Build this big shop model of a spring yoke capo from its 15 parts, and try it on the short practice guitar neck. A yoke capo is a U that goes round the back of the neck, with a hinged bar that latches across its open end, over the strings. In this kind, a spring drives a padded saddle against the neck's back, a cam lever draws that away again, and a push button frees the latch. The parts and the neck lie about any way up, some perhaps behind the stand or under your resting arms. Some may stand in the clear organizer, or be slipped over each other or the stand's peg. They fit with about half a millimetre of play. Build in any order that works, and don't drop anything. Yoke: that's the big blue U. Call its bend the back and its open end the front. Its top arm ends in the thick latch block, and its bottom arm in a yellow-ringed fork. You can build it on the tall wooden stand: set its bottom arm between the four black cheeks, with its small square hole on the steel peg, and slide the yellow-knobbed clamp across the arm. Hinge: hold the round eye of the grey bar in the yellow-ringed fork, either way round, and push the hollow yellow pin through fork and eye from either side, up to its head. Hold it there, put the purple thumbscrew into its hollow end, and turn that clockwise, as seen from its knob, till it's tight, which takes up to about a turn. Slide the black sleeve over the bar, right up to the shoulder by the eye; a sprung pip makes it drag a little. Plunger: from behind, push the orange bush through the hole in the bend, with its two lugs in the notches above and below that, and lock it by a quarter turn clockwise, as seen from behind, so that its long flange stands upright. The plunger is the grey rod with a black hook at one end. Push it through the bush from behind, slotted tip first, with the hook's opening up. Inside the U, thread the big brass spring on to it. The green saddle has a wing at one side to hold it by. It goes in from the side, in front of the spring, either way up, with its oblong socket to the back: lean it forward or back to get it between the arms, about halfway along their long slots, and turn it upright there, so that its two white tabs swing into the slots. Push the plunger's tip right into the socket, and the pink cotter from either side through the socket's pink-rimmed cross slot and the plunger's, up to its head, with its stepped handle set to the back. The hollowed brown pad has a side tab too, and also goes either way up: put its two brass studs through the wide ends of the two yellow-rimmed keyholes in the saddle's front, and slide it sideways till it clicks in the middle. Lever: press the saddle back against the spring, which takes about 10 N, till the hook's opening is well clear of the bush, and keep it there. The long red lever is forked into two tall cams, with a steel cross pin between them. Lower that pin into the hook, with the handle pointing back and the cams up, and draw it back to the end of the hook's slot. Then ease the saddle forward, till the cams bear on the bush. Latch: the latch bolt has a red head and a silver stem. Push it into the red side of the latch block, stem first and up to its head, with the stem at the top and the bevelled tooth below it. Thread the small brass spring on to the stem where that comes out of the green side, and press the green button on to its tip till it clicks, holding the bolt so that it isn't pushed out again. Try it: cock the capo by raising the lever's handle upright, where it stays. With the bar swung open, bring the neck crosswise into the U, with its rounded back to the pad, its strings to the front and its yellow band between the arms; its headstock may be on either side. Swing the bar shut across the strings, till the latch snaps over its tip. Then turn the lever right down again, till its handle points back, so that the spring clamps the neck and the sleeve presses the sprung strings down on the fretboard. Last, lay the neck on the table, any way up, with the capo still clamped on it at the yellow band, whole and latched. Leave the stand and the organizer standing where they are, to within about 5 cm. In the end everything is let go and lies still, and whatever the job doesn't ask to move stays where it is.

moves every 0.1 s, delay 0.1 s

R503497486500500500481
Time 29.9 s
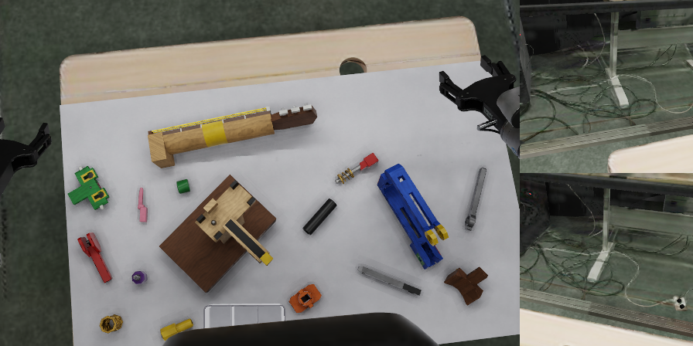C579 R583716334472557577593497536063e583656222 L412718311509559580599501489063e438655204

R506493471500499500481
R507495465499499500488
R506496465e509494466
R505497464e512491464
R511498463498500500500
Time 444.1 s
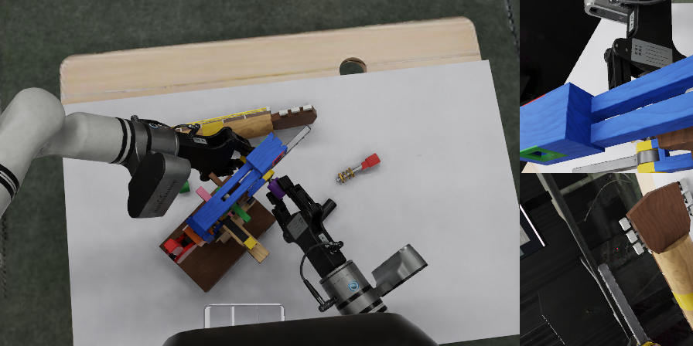C579 R510714286445513583466587464035e575655205 L501715297575566505447564444020e427634249

R502503500
R502504500
R502503500
R502502500
R503502500
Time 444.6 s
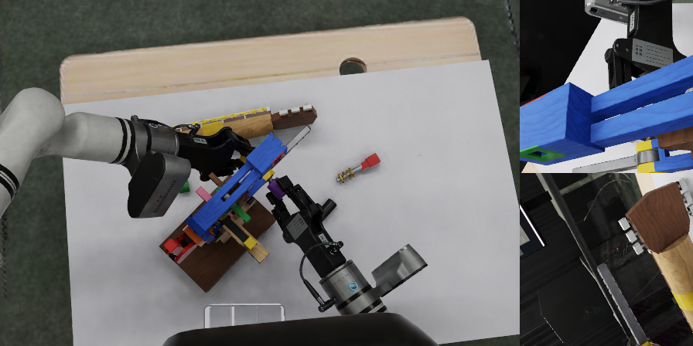C579 R510714286445513583466587464035e575655205 L501715297575566505447564444020e427634249

R503502500
R502502500
R502503500
R502504500
R502503500
R502502500
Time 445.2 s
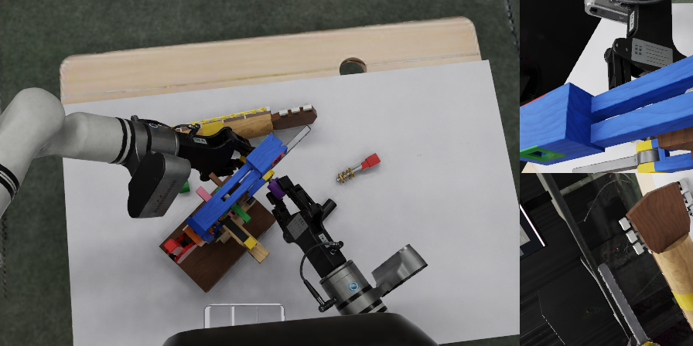C579 R510714286445513583466587464035e575655205 L501715297575566505447564444020e427634249

R503503500
R503504500499501499466
R502503500499501500466
R502503500499501500480
R502502501499500500480
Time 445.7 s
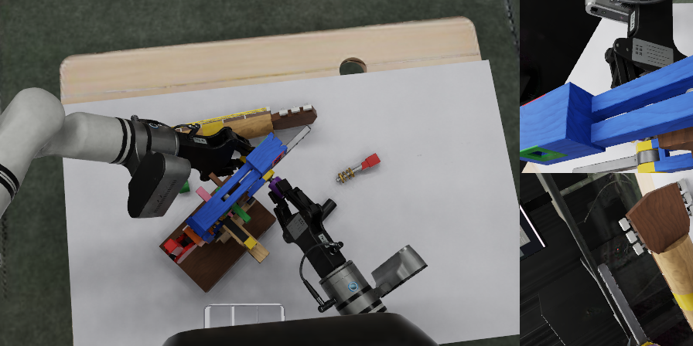C579 R510714286446513583466587464021e575655205 L501715297575566505447564444020e427634249

R502502501499500499480
R503502500
R503502500
R502502500
R502502500
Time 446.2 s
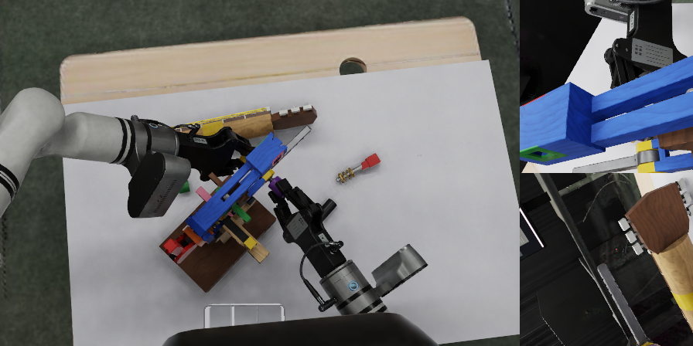C579 R510714286446514583466587463021e576655204 L501715297575566505447564444020e427634249

R502502500
R502502500
R502502500
R502502500
R502502500
R502502500
R502502500
R502502500
R502502500
R502502500
R502502501
R502502501
R502501501
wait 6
R501501500494501506490
R501501500489501511490
R501501499487500512490
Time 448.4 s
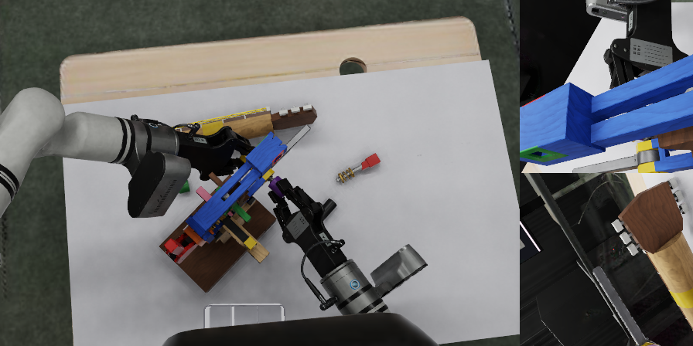C579 R510714286445515582461582458021e577655204 L501715298575566506447564444020e427634249

R500501499487500512490
R500502499487500512490
R500502499486499512490
R500502499487499511490
R500502499487499511490
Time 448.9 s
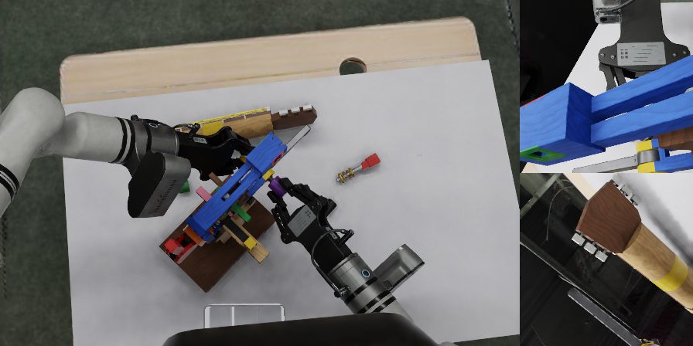C579 R510714286441521578443557441021e585653204 L501715297575566506447564444020e427634249

R499502499487499512490e517498512
R499502498487499511490
R499502498487499511490
R499502498487499512490
R499502498487499512490
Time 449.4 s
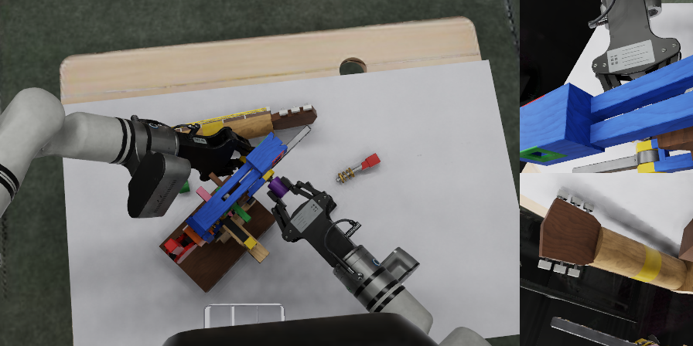C579 R510714286435525572433526431021e593652209 L501715297575566505447564444020e427634249

R498502498487499511490
R498502498487499511490
R498502498487498512490
R498501497487498511490
R498501497488498511490
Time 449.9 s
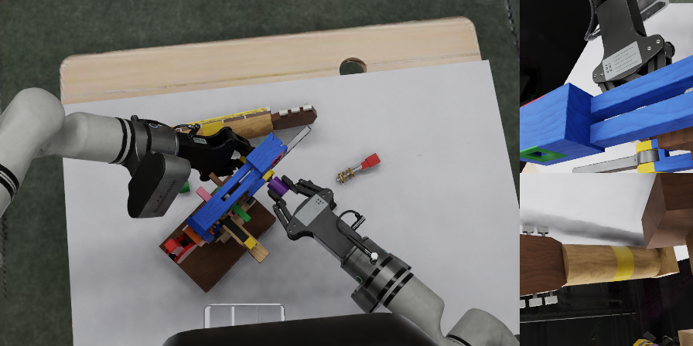C579 R510714287429526565431490429021e598650218 L501715297575566505447564444020e427634249

R498501497487499512490
R497501497488498511490
R497501497488498511490
R497501496488498512490e498500509
R497501496488498512490e496502506
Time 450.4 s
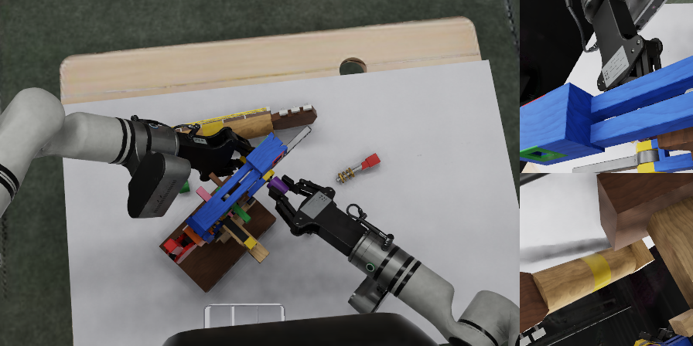C579 R510714287423524559437457436021e600649226 L501715297575566505447564444020e427634249

R497501496488498511490
R496500496488498511490
R496500496488498512490
R496500496488498512490
R496500495488498512490e487506501
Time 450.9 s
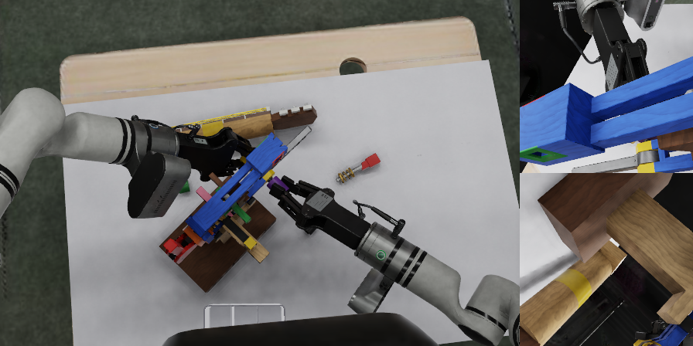C579 R510714287418519554451429450021e597650231 L501715297575566505447564445020e427634249

R496500495488499512490e484507498
R496500494488499512490
R496499495493498507490
R496499495
R496500494
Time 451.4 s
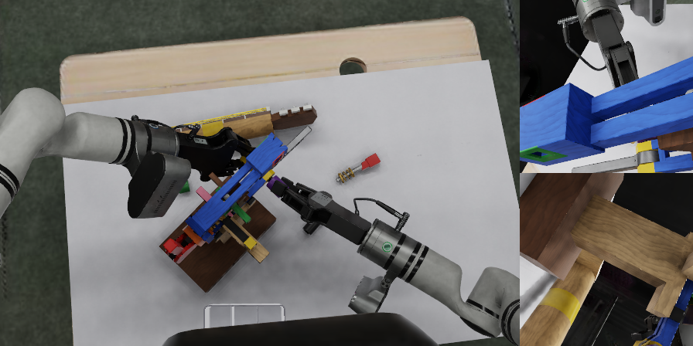C579 R510714287415514551465413465021e591653232 L501715297575566505447564445020e427634249

R496500494
R496500494
R496500494
R496500494
R496500494
R496500494
R497500495500498500514
R496500495500498500514
R497499495501498500511
R498499497
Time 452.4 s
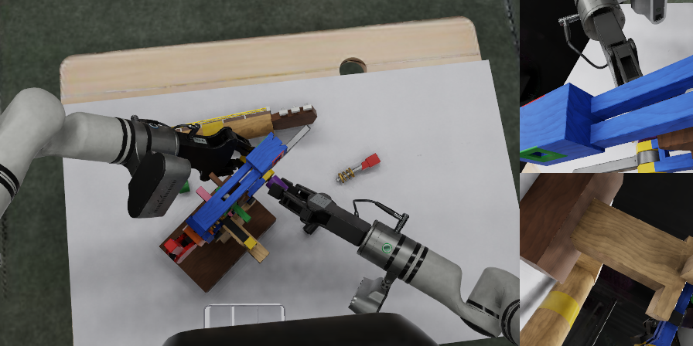C579 R510714287415514550465413464033e591653232 L501715297575566505447564444021e427634249

R497499497
R496498497
R496498498
R496498498
R496498498
R497499497506499495500
R497500498512499489500
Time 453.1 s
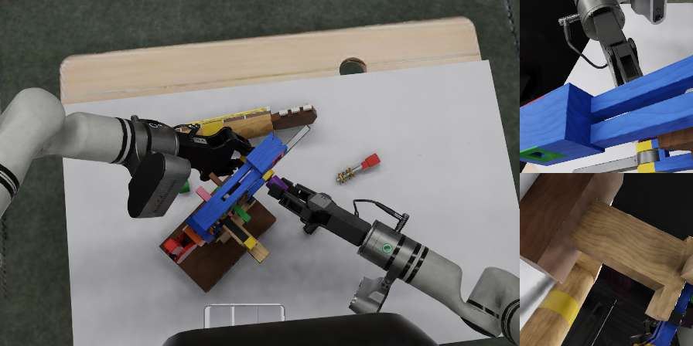C579 R509714286415514551464415462034e592652232 L501715297575566505447564444021e427634249

R500501498512500488500
R501501498512500488500
R500501498513499487500
R499501498513499487500
R499501498513499488500e503500480
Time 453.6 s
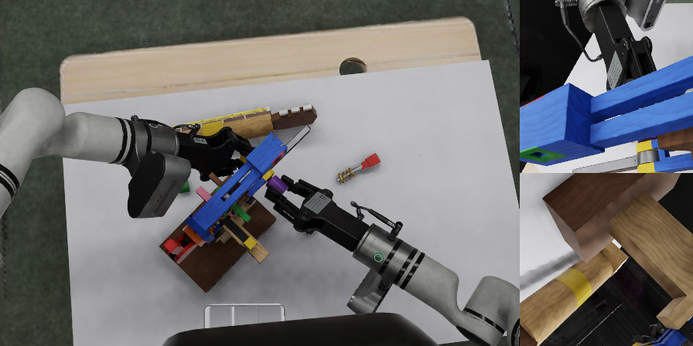C579 R509714286419521555446437444034e597651227 L501715297575566505447564444021e427634249

R499500498513500488500e501501478
R498500497513500487500
R497499497512499488500
R498500498513499488500
R498500499513500488500
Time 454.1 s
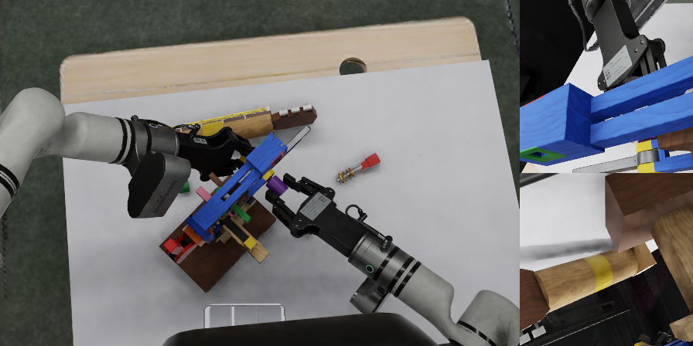C579 R510715286424526560435468431034e598651217 L501715297575566505447564444021e427634249

R497499499513500488500
R497498499513500488500
R497499499513500489500
R497499498513499489500
R497498499513499488500
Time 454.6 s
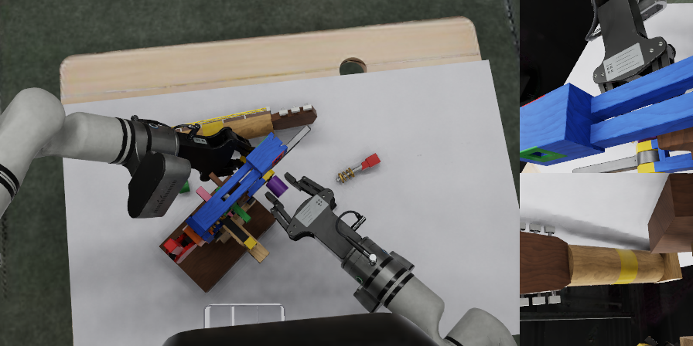C579 R510715287431527567431502428034e593651209 L501715297575566505447564444021e427634249

R497498500513500488500
R496498499513500488500
R496498499513500488500
R497498500514500489500
R497498500514500489500
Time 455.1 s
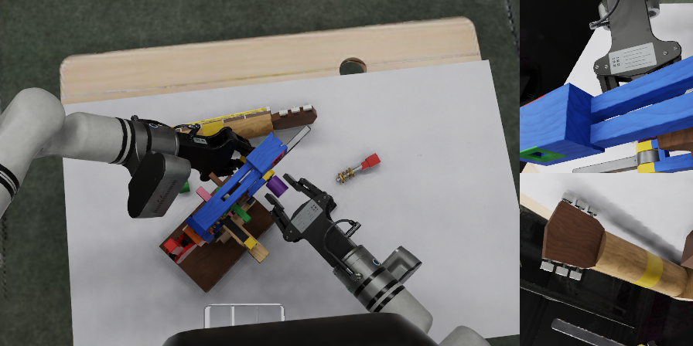C579 R511715287437526573436536432034e586652202 L501715297575566505447564444021e427634249

R497497500514499488500
R496496500514499488500
R497497500513500488500
R496496500513500489500
R496496501514500489500e489504505
